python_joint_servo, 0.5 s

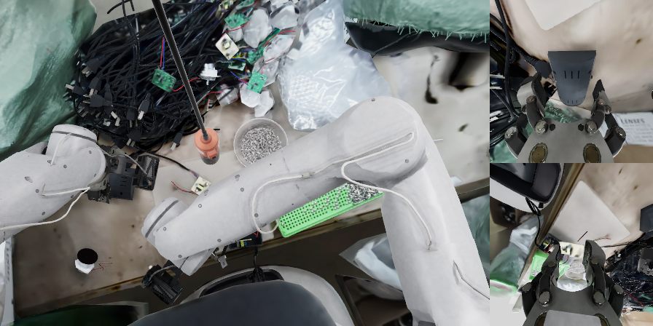R joints 4 -86 -24 -101 -19 -23 67, 255 43 105, 0 0 -100, 81 58 0, 42. L joints -8 -69 49 -74 48 -39 -16, 431 203 20, 0 0 -100, -91 42 0, 90. Camera 217 -43 1054, 16 -5 -99, -28 -96 0
right.servo_j([0.077, -1.498, -0.419, -1.766, -0.335, -0.399, 1.178])
right.gripper.move(0.042)
left.servo_j([-0.146, -1.199, 0.855, -1.292, 0.831, -0.680, -0.272])
left.gripper.move(0.090)

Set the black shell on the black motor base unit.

right.servo_j([0.123, -1.222, -0.477, -1.984, -0.380, -0.310, 1.157])
right.gripper.move(0.000)
left.servo_j([-0.122, -1.211, 0.857, -1.265, 0.840, -0.674, -0.261])
left.gripper.move(0.049)
